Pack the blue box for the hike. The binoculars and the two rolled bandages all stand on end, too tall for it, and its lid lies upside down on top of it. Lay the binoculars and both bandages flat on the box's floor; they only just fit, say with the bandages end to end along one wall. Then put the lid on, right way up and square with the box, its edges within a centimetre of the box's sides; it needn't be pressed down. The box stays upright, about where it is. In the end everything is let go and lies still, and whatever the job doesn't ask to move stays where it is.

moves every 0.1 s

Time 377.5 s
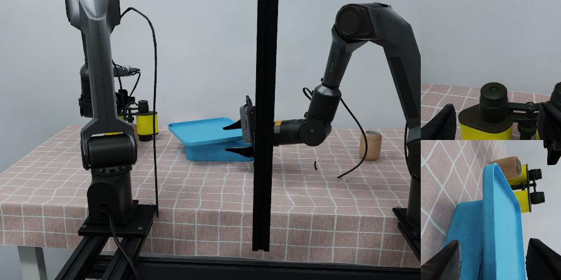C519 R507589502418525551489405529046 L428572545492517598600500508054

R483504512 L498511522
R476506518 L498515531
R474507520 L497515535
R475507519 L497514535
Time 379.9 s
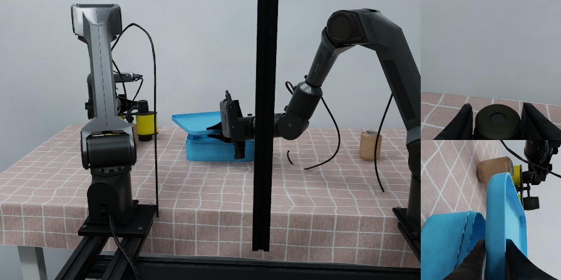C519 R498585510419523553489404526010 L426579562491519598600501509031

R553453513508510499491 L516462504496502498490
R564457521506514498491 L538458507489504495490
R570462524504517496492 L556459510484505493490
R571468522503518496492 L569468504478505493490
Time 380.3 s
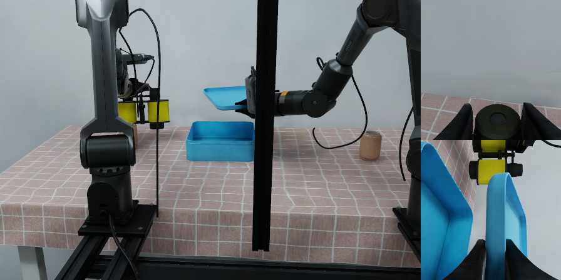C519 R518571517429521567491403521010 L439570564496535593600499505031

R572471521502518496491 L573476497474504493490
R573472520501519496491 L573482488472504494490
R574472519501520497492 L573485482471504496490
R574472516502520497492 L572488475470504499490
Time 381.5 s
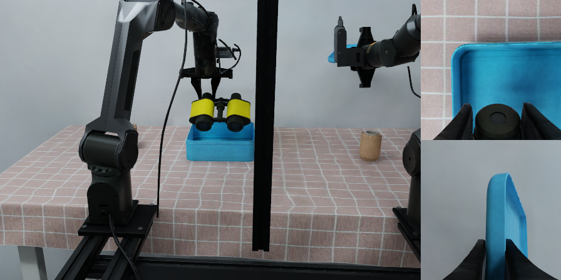C519 R592544530493522597498402522010 L495574546502594533600501492031

R574465492504522500492 L501498501
R564469490504520500491 L501494502
R555472489503517500491 L501494502
R539478491503512500492 L501494501
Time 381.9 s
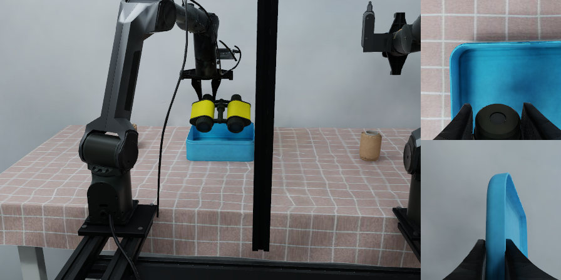C519 R613536528515520597503402520010 L496575546502594533600501492031

R528482493503509500492 L500494501
R514487496502504500492 L500495501
R507490498 L500495501
R503491499 L500496500
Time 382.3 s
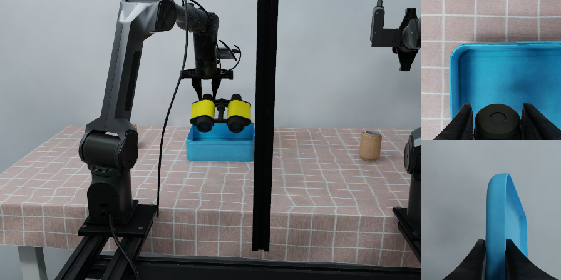C519 R619534527520520596505402520010 L496574546502594533600500493031

R501492499 L500496500
R501492499503500499491 L500497500
R501492499503501498492
R501492499
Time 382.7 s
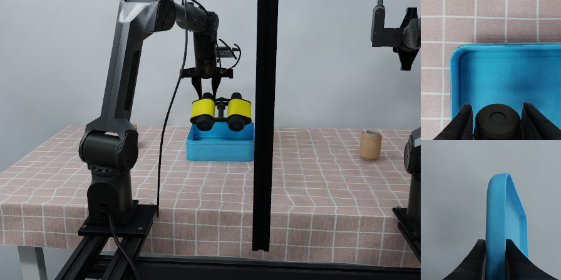C519 R619533527520520596504402519010 L496573546502594534600500493031

R500494500
R499495500
R498497500
R498498500
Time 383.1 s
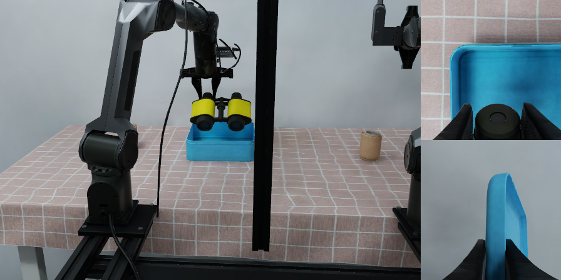C519 R619532527521518596503402518010 L496573546502594534600500493031

hold
hold
hold
hold
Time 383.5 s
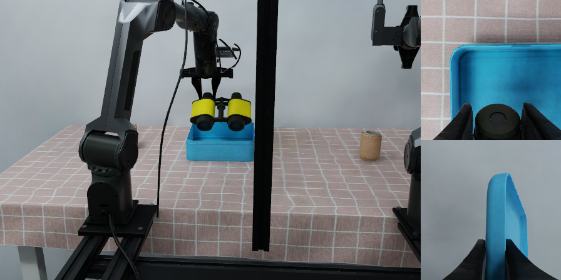C519 R619532527521518596504402517010 L496573546502594534600500493031

L499505501499500500508
L498511501498499500500
L498523501496499500500
L499535501494499500500
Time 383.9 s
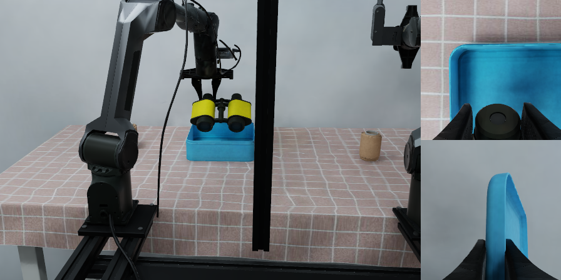C519 R619532527521518596503402517010 L496575546502595533600500493031

L499543501492500500500
L499545500492500501500
L498541500493500501500
L497537500494500501500
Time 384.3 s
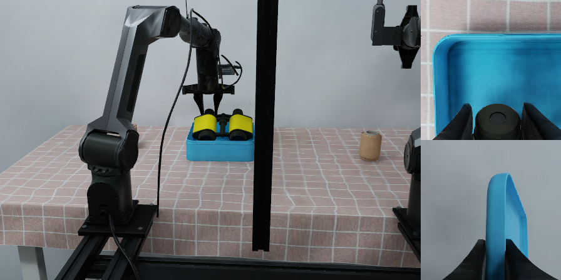C519 R619532527521518596503402517010 L497587546502597526600500494031

L497536501493500500500
L497536501492500500500
L497536500491501501500
L498534499490501501500
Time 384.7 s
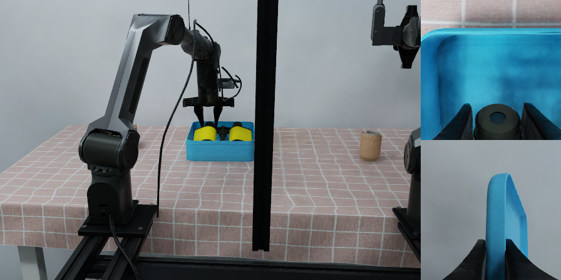C519 R619532527521518596503402517010 L497596547502598519600500494031

L498527492492501501500
L497525485492500501500
L496520485494500501500
L496517488495500501500
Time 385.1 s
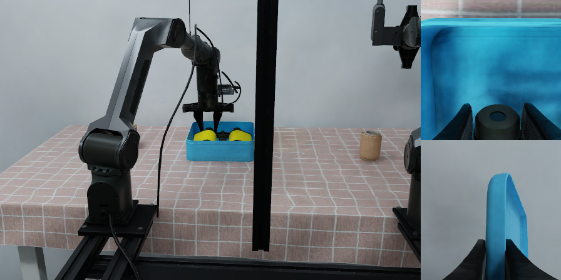C519 R619532527521518596503402517010 L496600545502599515600499494031

L497513492496501501500
L498511493497501501500
L498511494497501501500
L498511494497501501500
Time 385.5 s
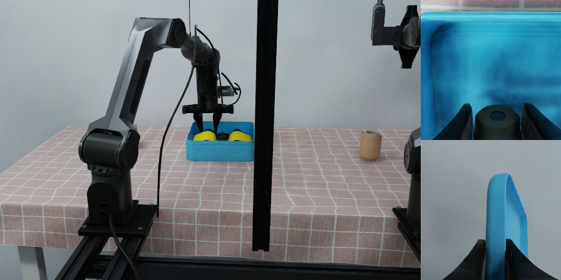C519 R619532527521518596503402517010 L496600545501599514600500494031

L498509495497501501514
L499508496498501500514
L499506497498500500508
L499503499
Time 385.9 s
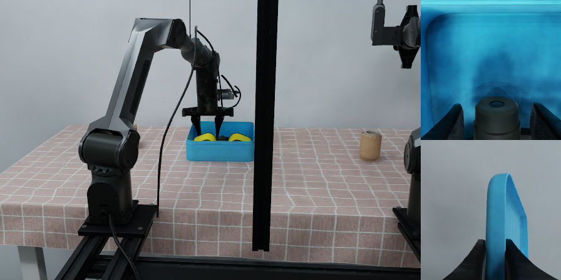C519 R619532527521518596503402517010 L496602543501599512600500493043

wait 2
L499496500
L499491499
L500476497
L500461497500501500500
L522453493507508498510
